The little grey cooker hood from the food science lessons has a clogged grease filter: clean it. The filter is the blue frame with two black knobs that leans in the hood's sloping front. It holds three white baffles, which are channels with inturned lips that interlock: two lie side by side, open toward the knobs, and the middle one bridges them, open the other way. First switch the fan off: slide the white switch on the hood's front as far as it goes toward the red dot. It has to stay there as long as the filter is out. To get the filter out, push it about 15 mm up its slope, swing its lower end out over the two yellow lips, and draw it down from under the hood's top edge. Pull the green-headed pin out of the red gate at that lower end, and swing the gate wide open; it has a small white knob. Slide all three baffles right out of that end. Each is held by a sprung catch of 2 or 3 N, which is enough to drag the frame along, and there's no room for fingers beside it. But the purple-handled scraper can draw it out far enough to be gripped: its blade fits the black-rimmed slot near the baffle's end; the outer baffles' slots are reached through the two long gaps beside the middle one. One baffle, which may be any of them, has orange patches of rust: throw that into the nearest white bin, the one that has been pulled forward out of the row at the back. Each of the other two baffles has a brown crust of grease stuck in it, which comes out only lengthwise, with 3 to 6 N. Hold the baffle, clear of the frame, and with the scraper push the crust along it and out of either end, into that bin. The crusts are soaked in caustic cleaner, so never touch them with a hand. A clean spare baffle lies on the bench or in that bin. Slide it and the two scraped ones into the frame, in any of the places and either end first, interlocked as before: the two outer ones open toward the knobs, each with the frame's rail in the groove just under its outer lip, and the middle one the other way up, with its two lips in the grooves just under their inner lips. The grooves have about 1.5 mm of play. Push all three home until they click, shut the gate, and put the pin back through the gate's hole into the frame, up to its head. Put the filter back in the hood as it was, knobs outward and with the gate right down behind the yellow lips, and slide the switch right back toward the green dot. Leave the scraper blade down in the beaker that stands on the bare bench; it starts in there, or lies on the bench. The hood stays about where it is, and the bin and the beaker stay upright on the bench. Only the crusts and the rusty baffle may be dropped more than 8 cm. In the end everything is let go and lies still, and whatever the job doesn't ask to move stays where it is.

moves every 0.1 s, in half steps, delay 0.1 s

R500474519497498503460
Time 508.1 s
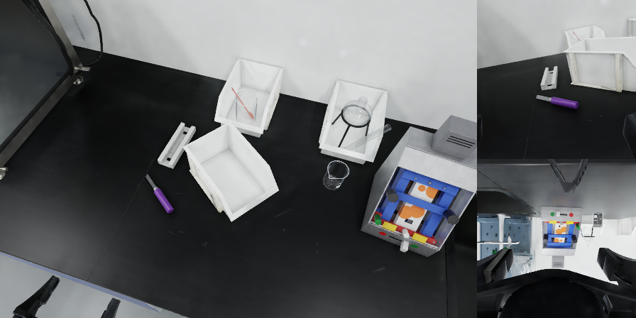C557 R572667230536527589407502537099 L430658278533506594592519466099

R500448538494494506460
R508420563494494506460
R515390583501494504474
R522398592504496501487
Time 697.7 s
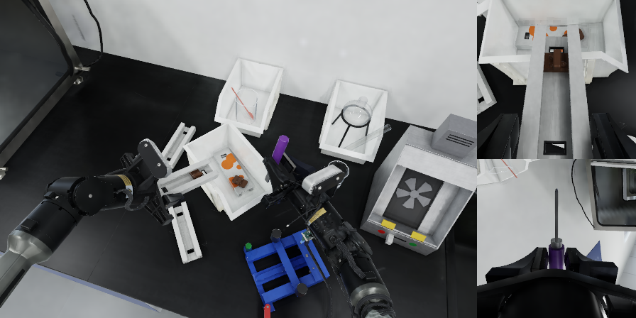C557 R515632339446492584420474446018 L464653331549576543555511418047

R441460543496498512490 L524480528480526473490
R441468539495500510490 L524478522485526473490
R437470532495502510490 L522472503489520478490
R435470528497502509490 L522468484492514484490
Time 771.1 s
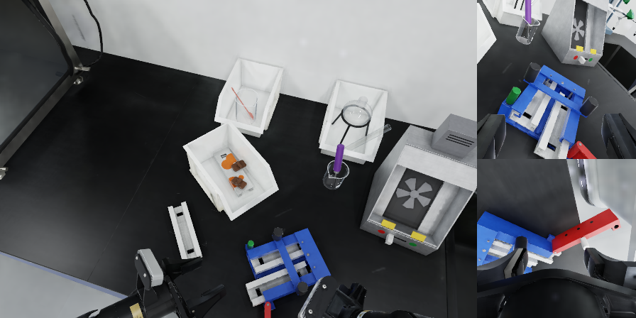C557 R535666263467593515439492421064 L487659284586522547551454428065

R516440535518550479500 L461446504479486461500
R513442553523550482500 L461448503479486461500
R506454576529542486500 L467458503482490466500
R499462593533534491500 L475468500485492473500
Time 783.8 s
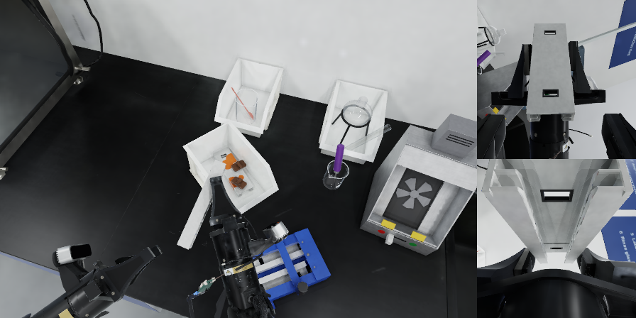C557 R490621315472467590507406467048 L467630287581482556503406465065

R498508501 L508502510496506501500
R496508501 L504500507
R496508501 L503498501
R496504501 L501494497
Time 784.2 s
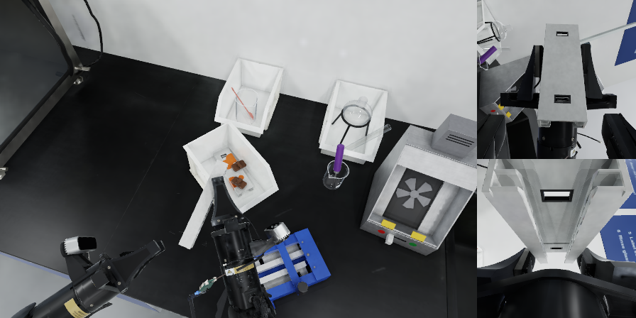C557 R491621315472466590507406466048 L468632289582485555504405468065

L501494496
L499494496
L499494496
L499494496
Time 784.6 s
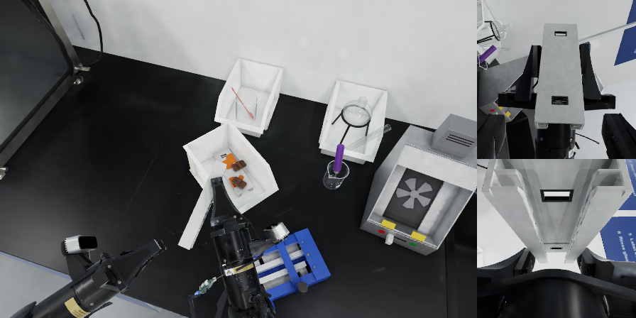C557 R490621315472466590506406466048 L468631289583485554504405468065

L501496496
hold
hold
L521490512
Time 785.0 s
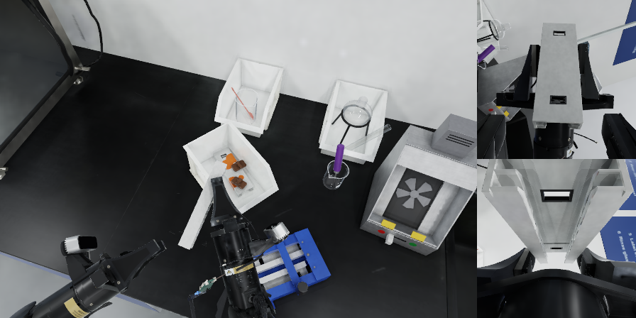C557 R491621315472466590506406466048 L468631289583484554503405468065

L539484523502498499500
L539488527
L534496533
L531500530
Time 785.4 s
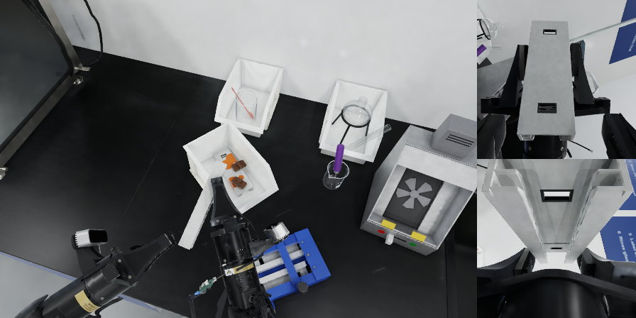C557 R491621315472466590506406466048 L474628291583483553502406466065

L530500526
L521500518
L520500515
L518500511
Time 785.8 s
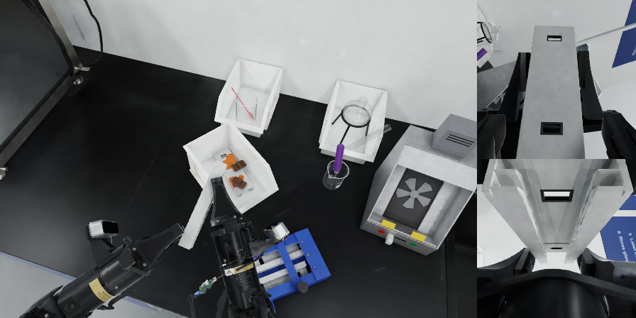C557 R491621315472466590506406466048 L478628295582483555502405468065

L518498511
L516498511
L516498511
L518498509
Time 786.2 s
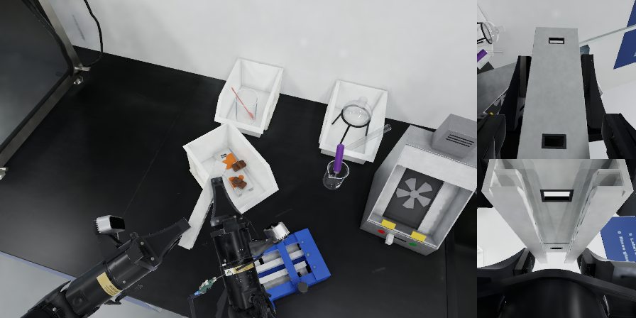C557 R490622315472466590506406467048 L480628297582484555503405468065

L514498504
L509496501
L504496499
L503496497
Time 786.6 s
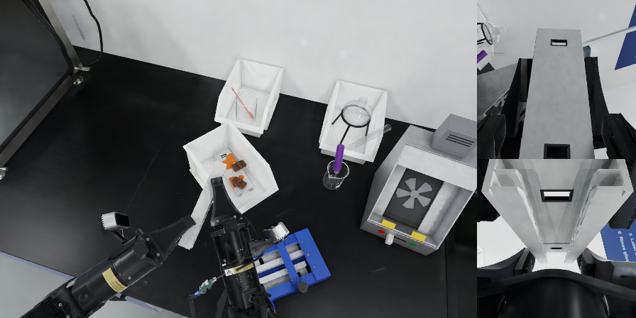C557 R490622315472466590506406467048 L482628298582484555503405468065

L503498497
L503498497
L503498497
L503498497
hold
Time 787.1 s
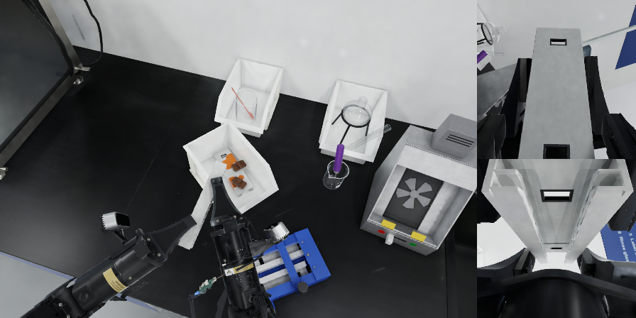C557 R490622315472466590506406467048 L482628298582484555504405468065

hold
hold
hold
L500498500500500500460
L500498500500500500460
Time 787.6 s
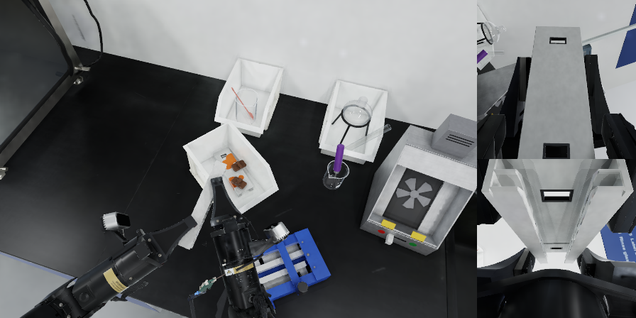C557 R490622315472466590506406467048 L482628298582484555504406467059

L500498500500500500460
L500500500500500500460
L500500500500500500460
L500500500500500500460
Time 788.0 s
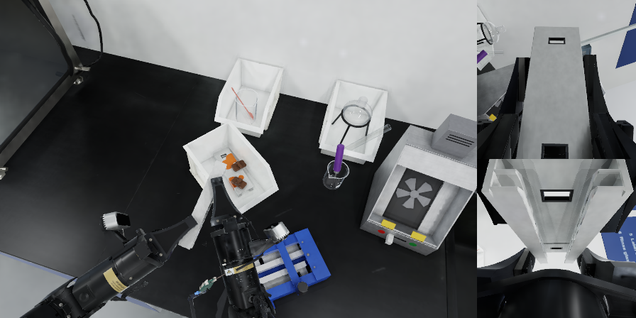C557 R490622315472466590506406467048 L482628298582484555504406467047

hold
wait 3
R499500498500500500520
R499500498500500500520
R500500500500500500517
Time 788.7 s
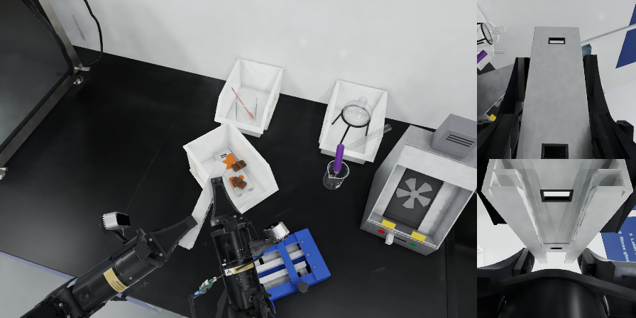C557 R490622315472466590506406467057 L482628298582485555504406467047

hold
hold
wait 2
R510514473
R518526448499502498500
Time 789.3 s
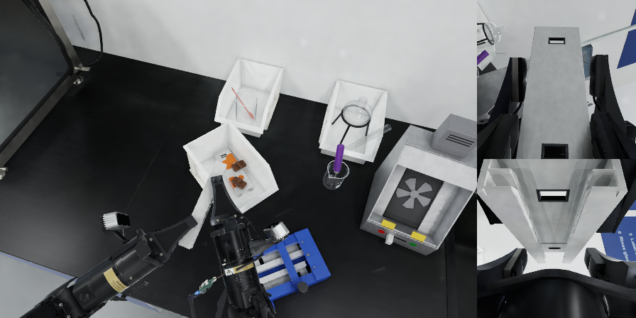C557 R491622315472466590506406467066 L482629298582485555504405468047

R522530438
R531532460496508487500
R539538485489516474500
R547542510484520463482
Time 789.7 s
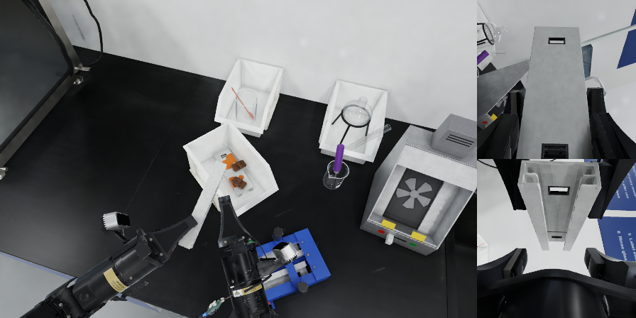C557 R495625307472469591500405467066 L482629298582485555504405468047

R553550527479522456482
R556554534477520455490
R555558532476520453500
R554558528476518453500 L501522496508500512490
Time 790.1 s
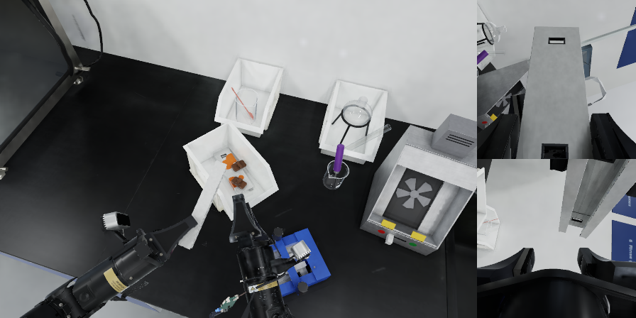C557 R502630311476481595478405476049 L482628298582485555504406467047

R555556526474516454500 L503546495515498527490
R556556523474512454500 L501568491521500539490
R556554522475510456500 L501582491521500546490
R556554515473508456500 L501590489520502548490
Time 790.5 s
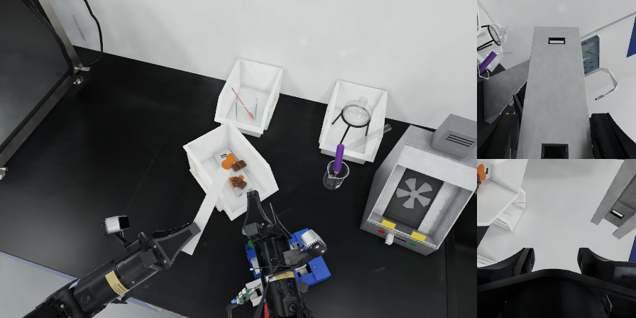C557 R511637315481498598454412490049 L483633297584489553514410459047

R554552511473506456500 L497592491521502550490
R556550509473504456500 L494592489521502550490
R555550507473502456500 L491592486523504549490
R555548501472500459500 L489592485522506547490
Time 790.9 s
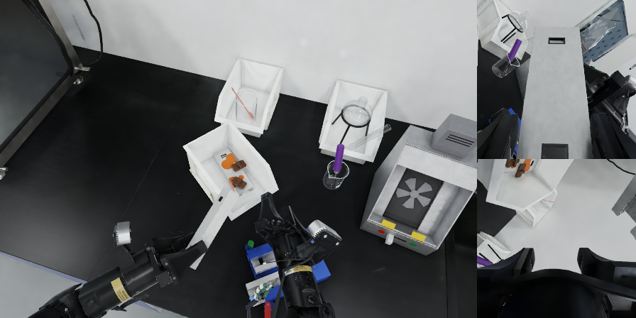C557 R520645317485516598433425502049 L483644294587502550533422446047

R554548497472498459500 L488592483522508547490
R552546493470494461500 L487590481522510547490
R551546489470490461500 L486588477522510547490
R549546484469488464500 L483588474521512546490
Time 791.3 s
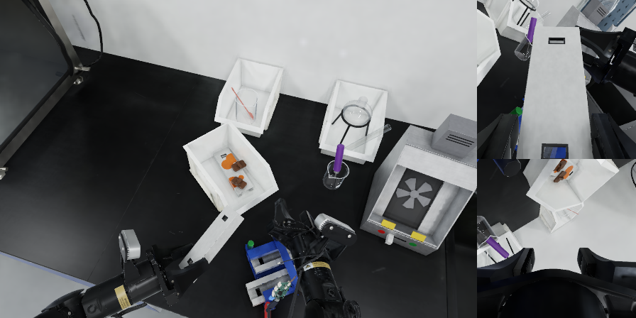C557 R529651316488533594418444509049 L482656291587515546545440434047

R546548479469486464500 L480590473521514546490
R542546473469482464500 L480588471521516546490
R540546470468480468500 L479586469521518546490
R539544464469476470500 L476586466519520544490
